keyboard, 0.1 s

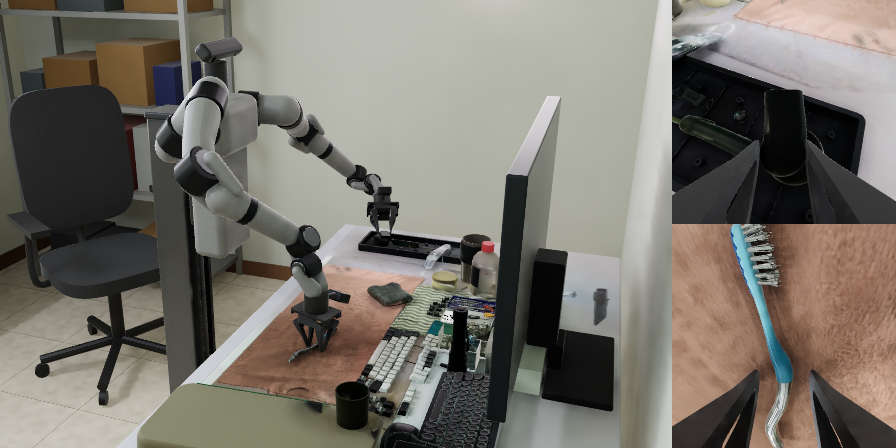R -47 850 1512, -2 100 0, 80 1 -60, 39. L 153 819 2183, 2 56 -83, -100 0 -3, 36. Camera 863, 0 34 94, 100 0 0

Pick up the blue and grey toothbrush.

L> x36
